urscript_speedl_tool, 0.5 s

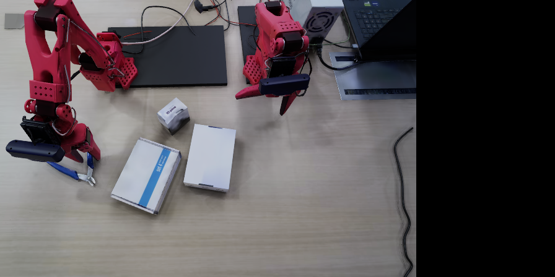R -258 493 134, -5 96 -28, -97 -12 -22, 29. L 158 475 240, 7 90 -43, 98 1 20, 115. Camera 511, 1 94 34, 100 -1 0

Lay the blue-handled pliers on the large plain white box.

speedl(in_tool([0.002, -0.006, -0.008, 0.02, -0.01, -0.05]), a=5) # right
rq_move(255) # right
speedl(in_tool([0.000, 0.000, 0.000, 0.00, 0.00, 0.00]), a=5) # left
rq_move(0) # left
